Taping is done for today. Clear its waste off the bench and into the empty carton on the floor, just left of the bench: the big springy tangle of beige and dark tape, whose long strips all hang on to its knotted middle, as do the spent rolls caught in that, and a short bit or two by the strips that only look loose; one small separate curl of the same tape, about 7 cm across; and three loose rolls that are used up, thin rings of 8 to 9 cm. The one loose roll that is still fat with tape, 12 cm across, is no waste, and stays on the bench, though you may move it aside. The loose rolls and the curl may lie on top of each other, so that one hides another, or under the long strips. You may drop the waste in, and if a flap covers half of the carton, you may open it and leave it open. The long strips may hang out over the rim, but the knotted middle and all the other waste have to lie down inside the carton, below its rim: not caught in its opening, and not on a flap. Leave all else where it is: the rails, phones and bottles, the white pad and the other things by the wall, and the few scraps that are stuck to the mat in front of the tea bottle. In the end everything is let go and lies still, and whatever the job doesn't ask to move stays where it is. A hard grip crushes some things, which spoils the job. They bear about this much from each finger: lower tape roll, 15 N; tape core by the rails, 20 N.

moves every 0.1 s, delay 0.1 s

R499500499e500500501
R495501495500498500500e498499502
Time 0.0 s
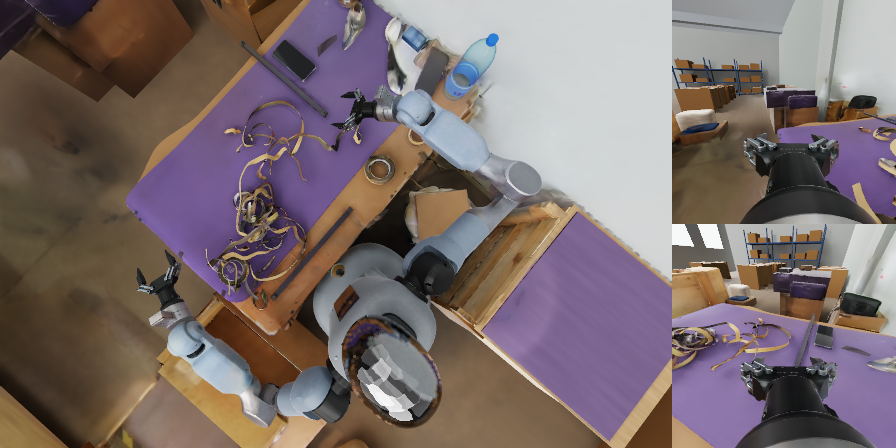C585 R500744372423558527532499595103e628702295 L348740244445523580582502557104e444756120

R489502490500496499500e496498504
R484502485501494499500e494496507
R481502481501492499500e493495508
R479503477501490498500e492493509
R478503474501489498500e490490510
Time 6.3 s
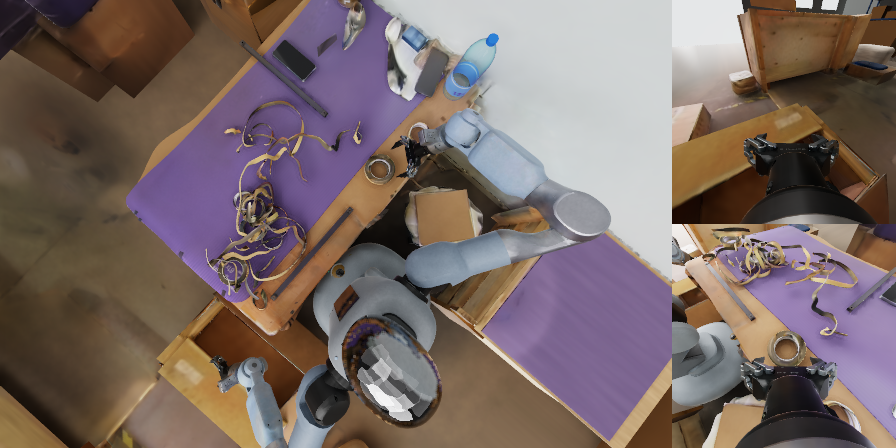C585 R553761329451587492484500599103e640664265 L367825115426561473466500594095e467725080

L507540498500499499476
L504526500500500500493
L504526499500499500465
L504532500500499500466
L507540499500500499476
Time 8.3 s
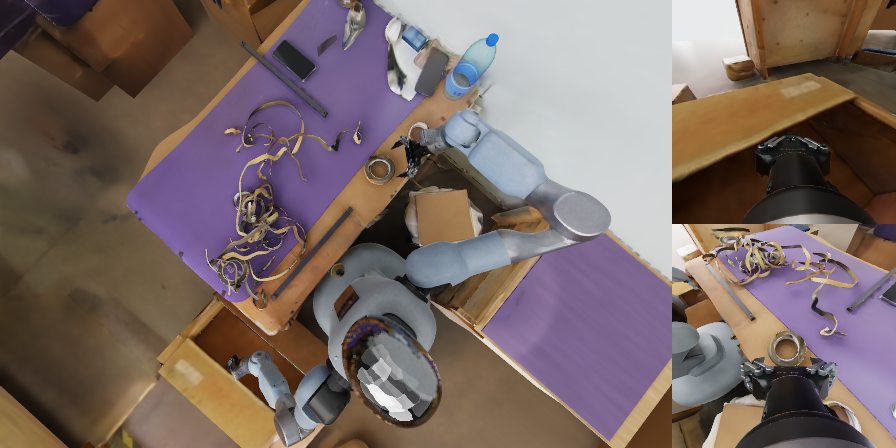C585 R553761329451587492484500599103e640664265 L361873102427562473465500594000e469754099

L481458476
L488444485
L490443490
L489446489
L486448485
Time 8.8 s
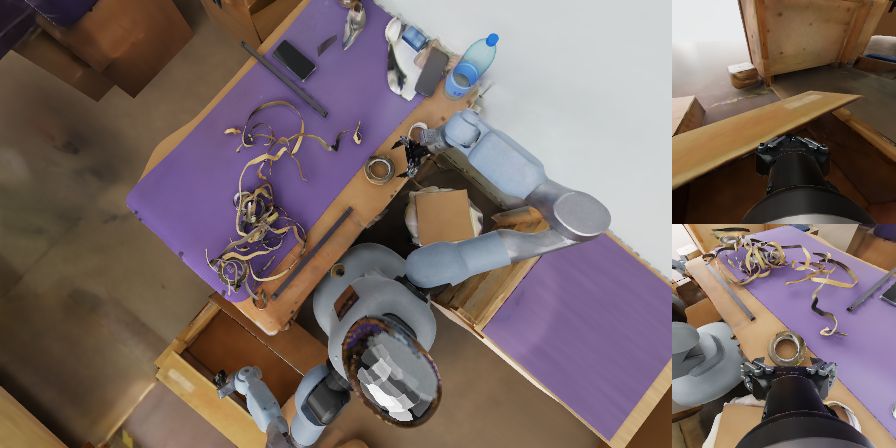C585 R553761329451587492484500599103e640664265 L353848092427562472464500593000e466738087

L483450482
L478454475
L474458470
L476468469
L479477471
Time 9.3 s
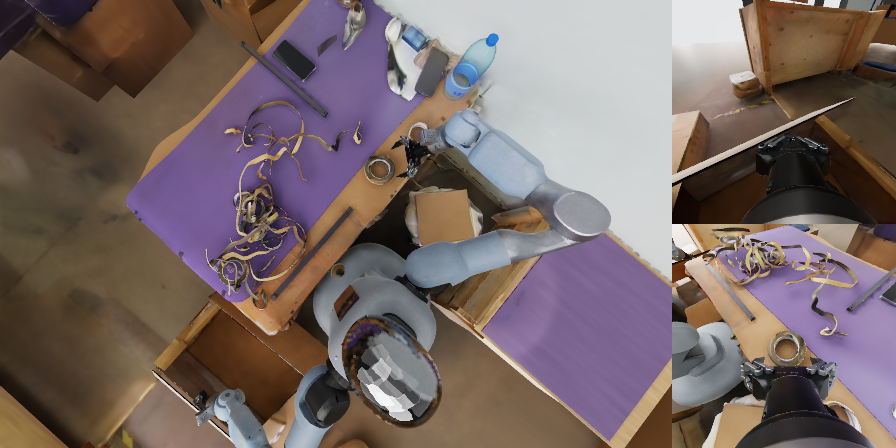C585 R553761329451587492484500599103e640664265 L343828082427562473465500594000e462722080

L481482472
L487488479
L486490478
L482492474
L477488468
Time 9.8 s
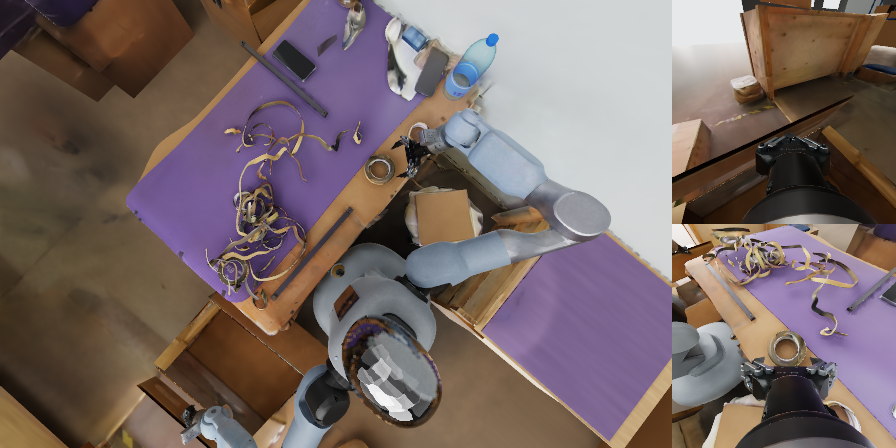C585 R553761329451587492484500599103e640664265 L334820069427562473465500594000e459718081

L485492478
L484496478
L480501474
L476499467
L485499477
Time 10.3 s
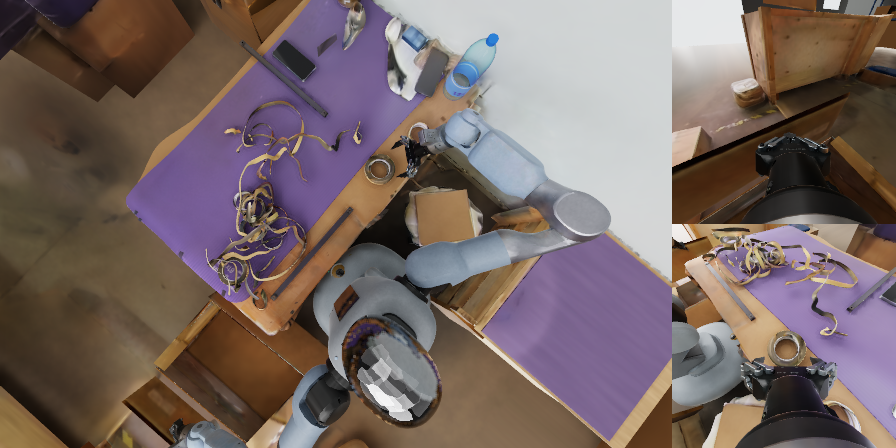C585 R553761329451587492484500599103e640664265 L325819059426562473466500594000e454720084

L486502477
L482507474
L479506468
L486503477
L499479495501498501540
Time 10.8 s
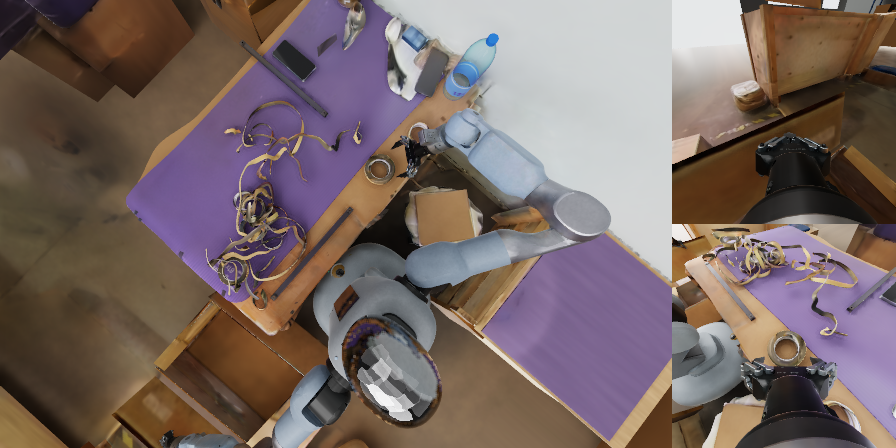C585 R553761329451587492484500599103e640664265 L315820048426562473466501594000e447727091

L508459510500499500540
L508448519498502499540
L511458522499503499540
L509476515499503498540
L505492507500502498533
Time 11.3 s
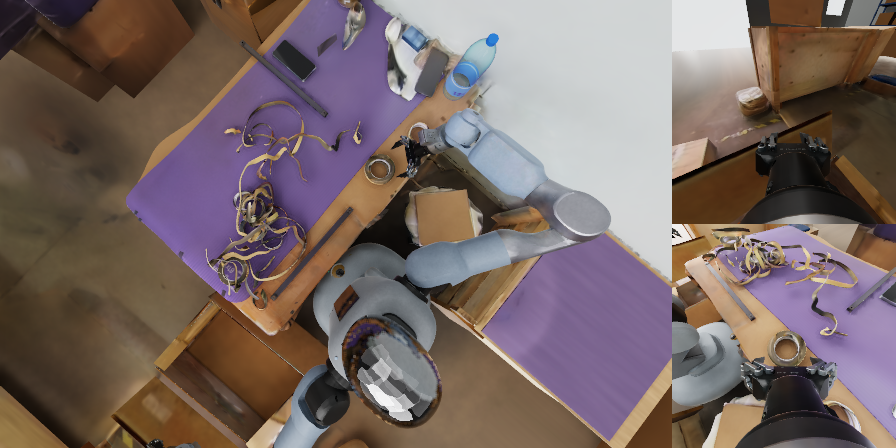C585 R553761329451587492484500599103e640664265 L318800051426561472464500593061e450709083

L502499502500500500518
L502501500500500500507
L502502500
L502502498
L502502498
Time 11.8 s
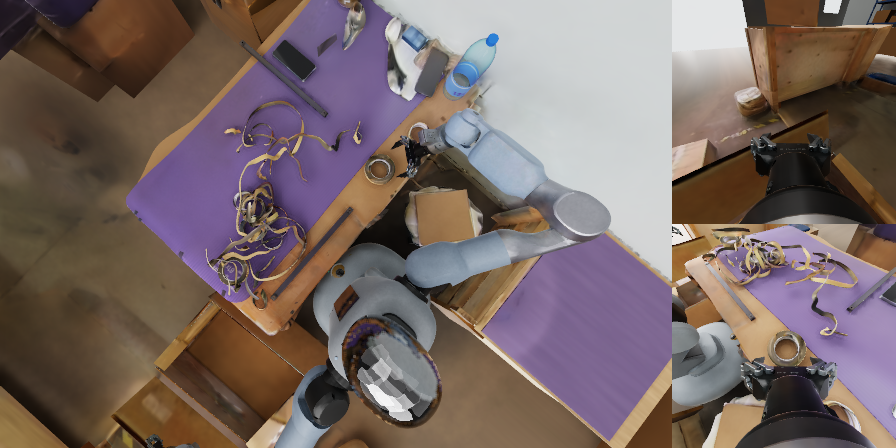C585 R553761329451587492484500599103e640664265 L318798053426561472465500594086e451706082

L501502499
L501501499
hold
hold
hold
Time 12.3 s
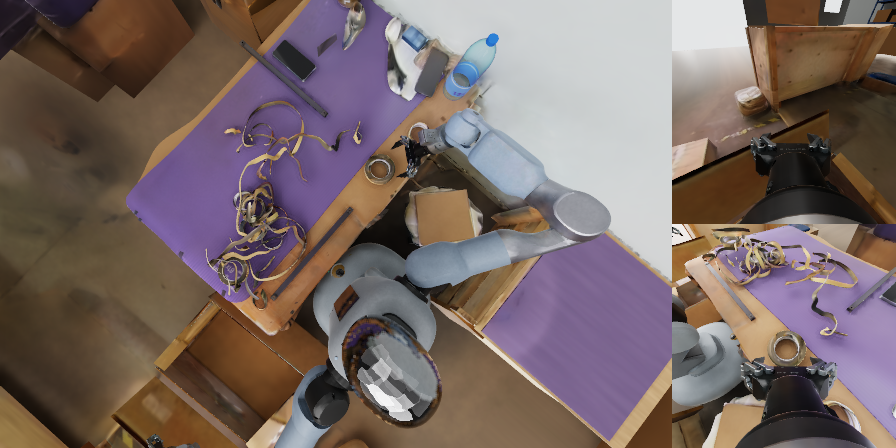C585 R553761329451587492484500599103e640664265 L319799052426562472465500594086e451706082

hold
L495497509500502500500e498499501
L481489535501509501500e492496504
L462477573502519503500e484490508
L451464609503527505500e477485513
L455456634503533504500e474480516
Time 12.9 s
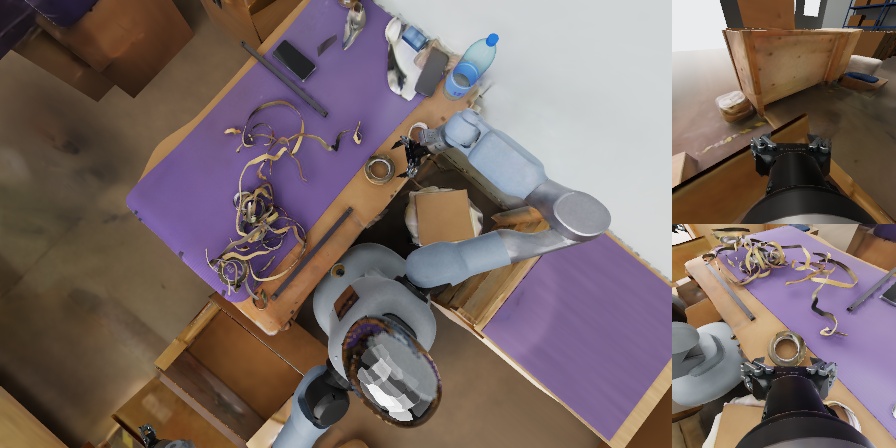C585 R553761329451587492484500599103e640664265 L306791078420559492488497599086e446702085

L466448653503539504500e472475519
L483442662502542503500e472470522
L506443659499543502500e474468523
L527445652497543501500e477464525
L544448632495541499500e481461525
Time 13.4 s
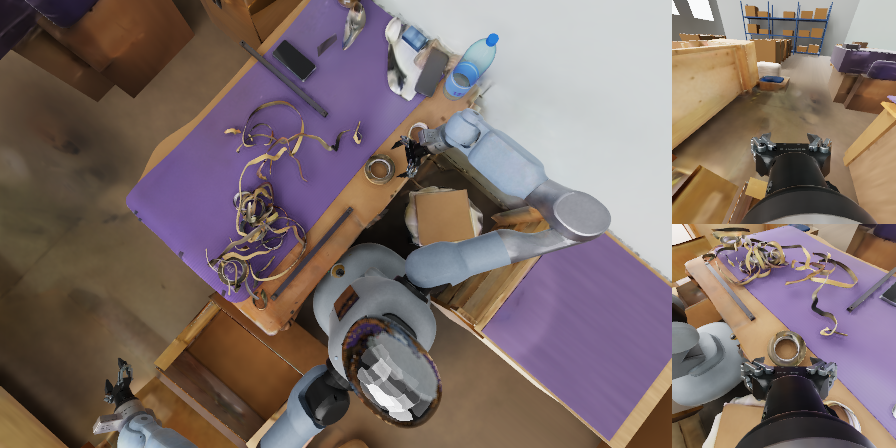C585 R553761329451587492484500599103e640664265 L303764158436557551560497580086e433688096

L556454613494539498500e485462524
L561464588492534498500e490464522
L560473564491529497500e494467520
L553479546492523497500e496471517
L539485529494516498500e499478512
